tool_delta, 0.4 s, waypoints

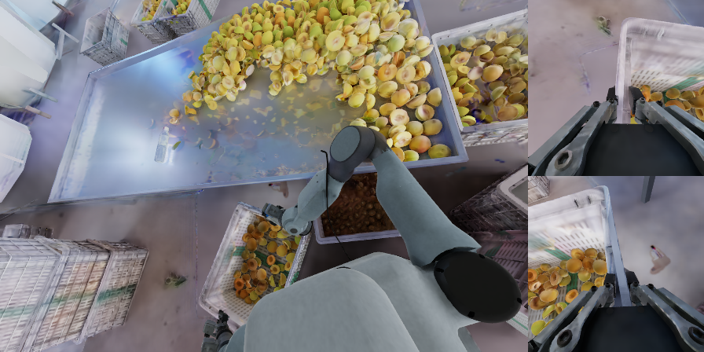R -354 1002 145, -59 77 22, 46 11 88, 15. L -612 1000 -310, -62 74 26, 30 -8 95, 16. Camera 1234, -34 89 31, 93 36 0

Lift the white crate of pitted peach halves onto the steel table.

R514486496501500500485 L505511499500500500484
